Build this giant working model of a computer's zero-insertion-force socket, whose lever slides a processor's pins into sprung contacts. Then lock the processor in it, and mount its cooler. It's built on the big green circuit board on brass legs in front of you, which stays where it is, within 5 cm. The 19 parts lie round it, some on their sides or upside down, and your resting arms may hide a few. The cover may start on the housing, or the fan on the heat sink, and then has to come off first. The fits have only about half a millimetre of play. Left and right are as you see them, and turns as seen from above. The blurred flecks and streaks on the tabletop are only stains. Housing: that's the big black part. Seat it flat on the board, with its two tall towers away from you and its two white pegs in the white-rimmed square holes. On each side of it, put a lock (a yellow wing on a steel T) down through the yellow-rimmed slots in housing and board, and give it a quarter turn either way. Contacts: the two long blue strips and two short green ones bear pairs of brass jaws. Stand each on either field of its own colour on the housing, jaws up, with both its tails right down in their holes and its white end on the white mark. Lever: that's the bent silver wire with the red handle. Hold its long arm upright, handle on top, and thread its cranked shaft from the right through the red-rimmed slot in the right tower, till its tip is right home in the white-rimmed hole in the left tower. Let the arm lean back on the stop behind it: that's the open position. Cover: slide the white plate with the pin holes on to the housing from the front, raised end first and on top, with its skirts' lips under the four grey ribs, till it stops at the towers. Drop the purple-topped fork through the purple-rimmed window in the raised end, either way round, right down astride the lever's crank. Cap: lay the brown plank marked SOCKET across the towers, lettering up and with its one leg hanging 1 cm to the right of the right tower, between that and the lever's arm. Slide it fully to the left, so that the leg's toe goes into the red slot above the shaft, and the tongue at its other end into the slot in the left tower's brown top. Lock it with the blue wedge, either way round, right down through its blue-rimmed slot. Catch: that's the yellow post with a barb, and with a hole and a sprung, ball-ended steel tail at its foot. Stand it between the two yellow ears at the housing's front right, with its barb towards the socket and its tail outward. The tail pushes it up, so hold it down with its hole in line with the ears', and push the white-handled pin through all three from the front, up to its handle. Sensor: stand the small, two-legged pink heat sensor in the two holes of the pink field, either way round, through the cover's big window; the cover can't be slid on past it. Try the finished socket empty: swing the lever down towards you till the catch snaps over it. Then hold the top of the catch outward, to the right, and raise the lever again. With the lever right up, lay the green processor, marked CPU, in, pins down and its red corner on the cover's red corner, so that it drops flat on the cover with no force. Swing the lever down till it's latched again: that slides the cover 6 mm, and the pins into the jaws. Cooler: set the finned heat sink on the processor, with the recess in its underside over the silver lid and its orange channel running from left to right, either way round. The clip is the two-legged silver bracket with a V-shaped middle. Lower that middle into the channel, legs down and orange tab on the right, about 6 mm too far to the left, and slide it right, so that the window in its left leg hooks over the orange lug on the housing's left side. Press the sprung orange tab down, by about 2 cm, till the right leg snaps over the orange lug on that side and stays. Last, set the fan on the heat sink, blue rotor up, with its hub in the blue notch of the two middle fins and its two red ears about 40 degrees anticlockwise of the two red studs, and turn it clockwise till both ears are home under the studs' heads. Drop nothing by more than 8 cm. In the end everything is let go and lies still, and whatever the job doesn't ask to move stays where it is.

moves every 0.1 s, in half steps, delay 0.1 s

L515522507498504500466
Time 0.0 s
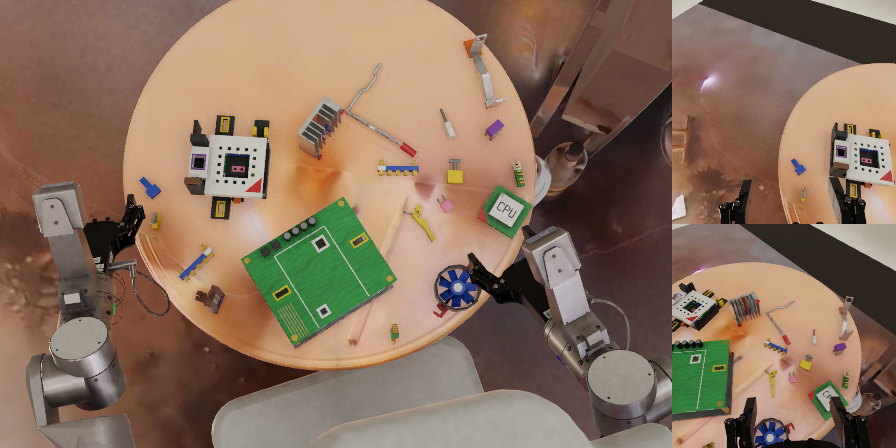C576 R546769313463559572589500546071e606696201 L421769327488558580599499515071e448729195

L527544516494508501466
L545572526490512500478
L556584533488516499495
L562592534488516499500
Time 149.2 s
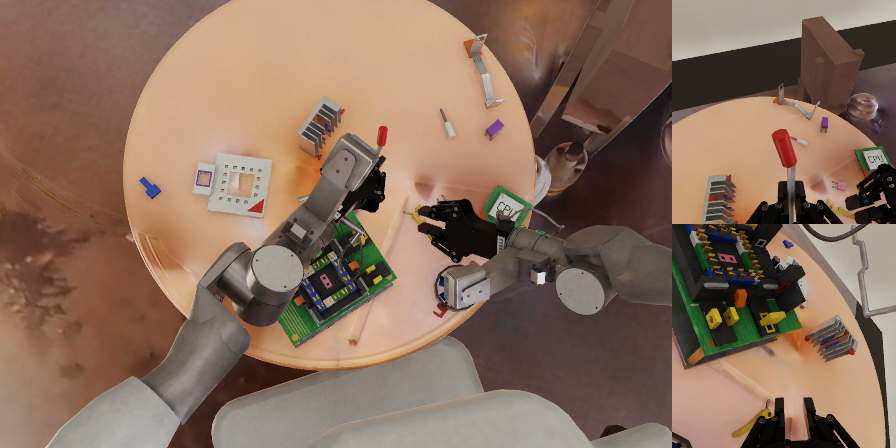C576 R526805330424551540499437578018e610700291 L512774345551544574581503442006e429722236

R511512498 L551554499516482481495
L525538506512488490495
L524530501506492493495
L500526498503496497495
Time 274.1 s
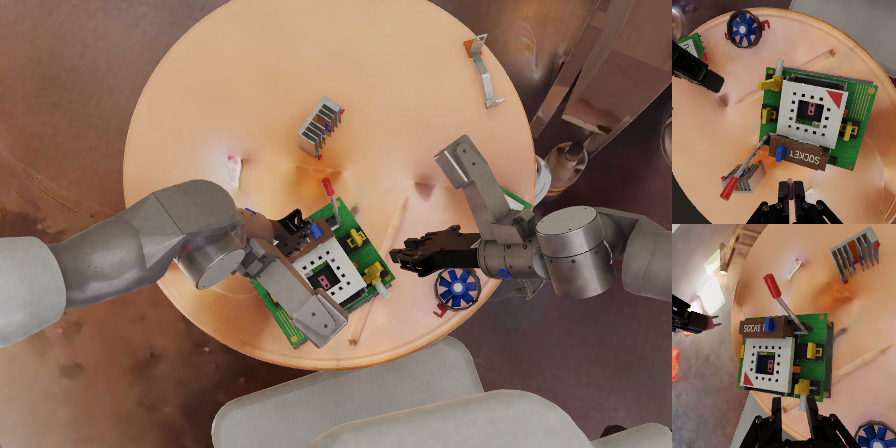C576 R516781311434574514566548557023e625690280 L485772313531594510430530435005e413656271

R513622433499502504500 L529548482455522500496
R512612437 L524574483457520501496
R511602441500500502500 L524590485459518499496e593626525
R506574456 L518586483465514500496e587626507
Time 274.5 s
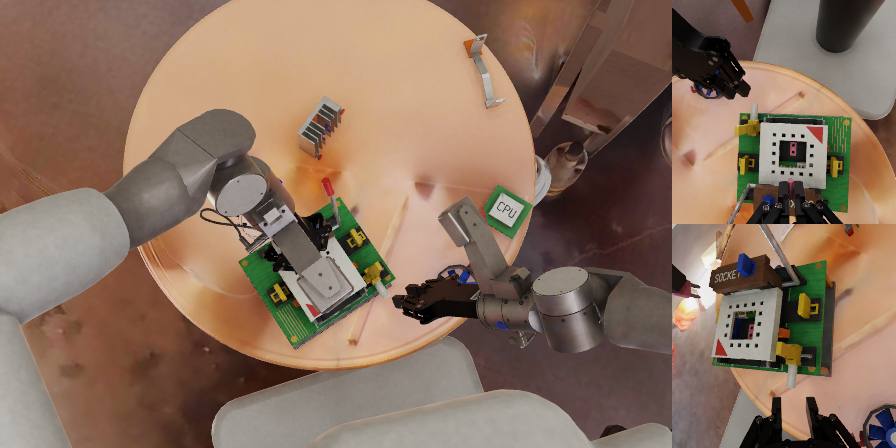C576 R518803300432571516565550557023e621701275 L489782308530592474420509441005e426669278

R506556464 L524570485472510498496
R500526484 L518548494486504499496
R500510492e497508487 L508536500
R499502496e500504490 L500522500
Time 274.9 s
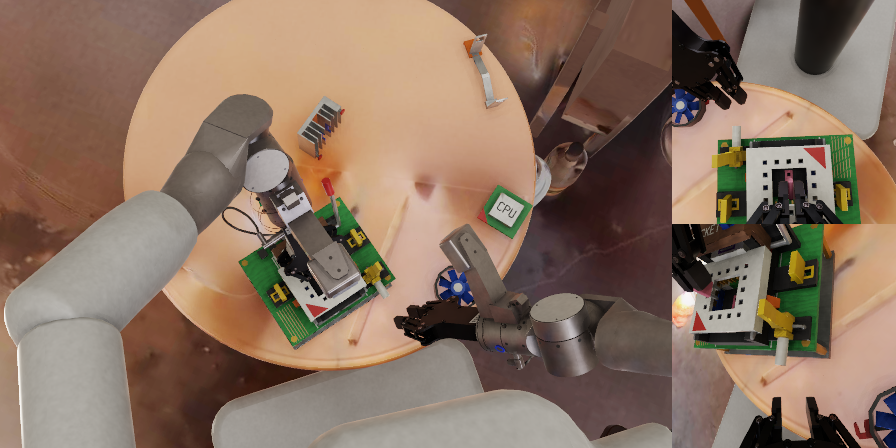C576 R519812295432571516565550557023e618706272 L492795306527587458416500445005e441687279

L500514498
L503508497
L503504497
hold
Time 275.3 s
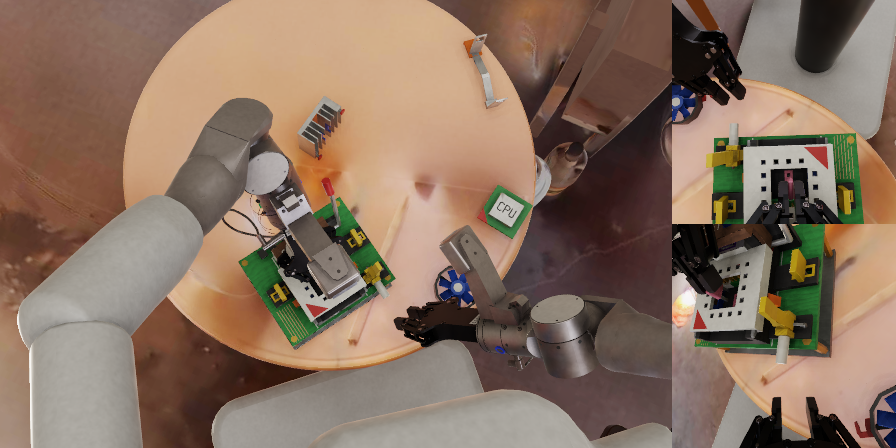C576 R519812295431571516565550557023e618706271 L492797306527587458417500445005e443689279

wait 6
L500502500
L498502500502500500496
L498508498
L498512498
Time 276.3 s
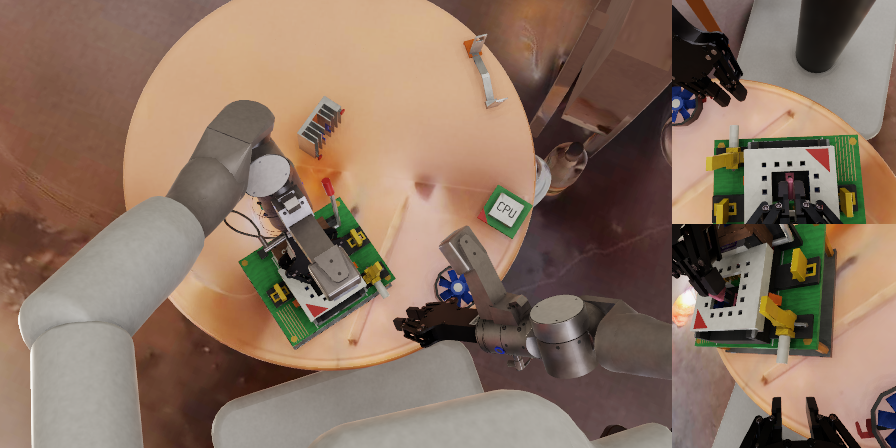C576 R519812294431571515565550557023e618706271 L492798306528587459416501445005e443689278

L498512500
L500508500
L500506500
L500506500
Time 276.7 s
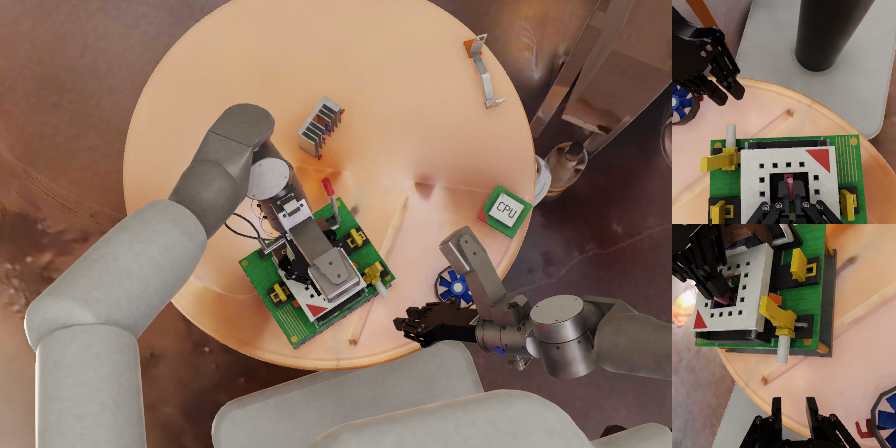C576 R519812294431571515565550557023e618706271 L492800306527587459417500445005e444691278

L500506500e500514492
L500506500e500516492
L500506498
L500508500
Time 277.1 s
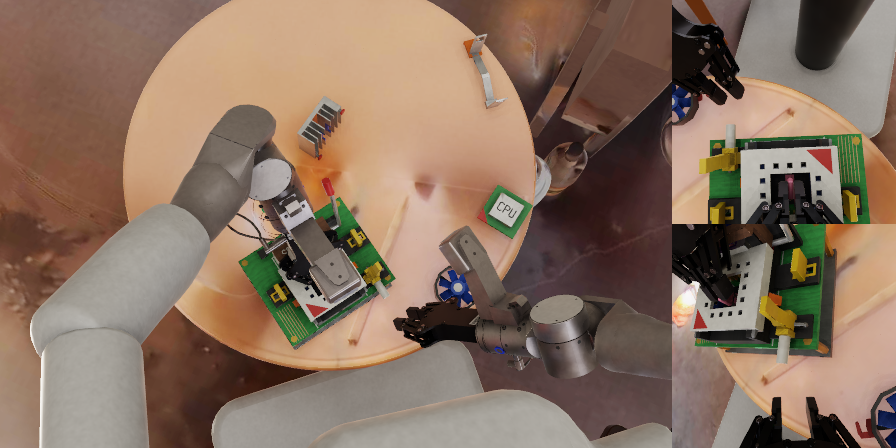C576 R519812294431571515565550557023e618706271 L492801306527587459416500445005e445693277

L500512500
L498510500
L498508500
L498504500
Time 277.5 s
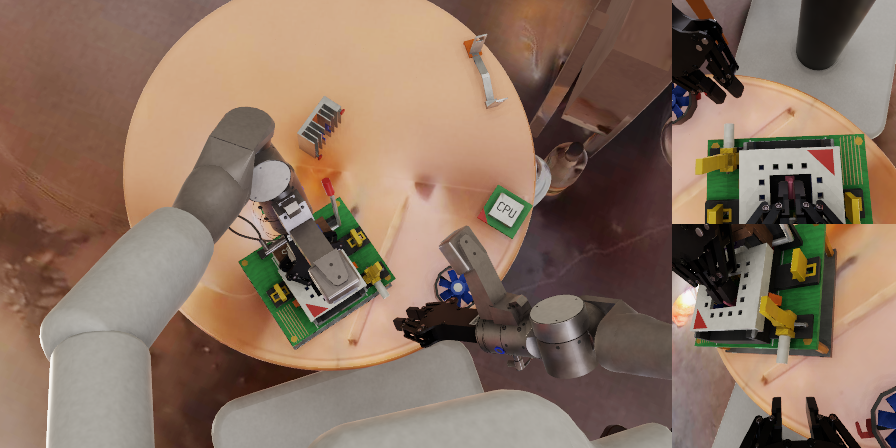C576 R519812294431571515565550557023e618706271 L492802306528587459416501445005e446694277

L500500500
hold
L500498500
hold
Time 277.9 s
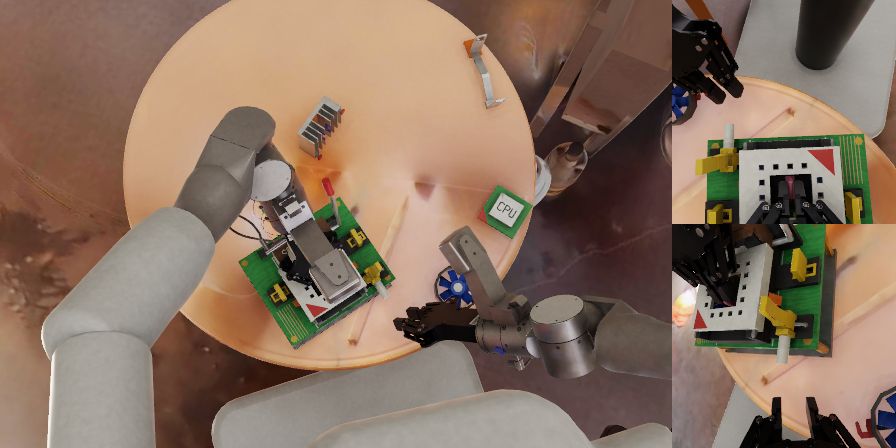C576 R519812294431571515565550557023e618706271 L492802306527587459416500445005e446694277

hold
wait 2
L498502500
L498504500
hold
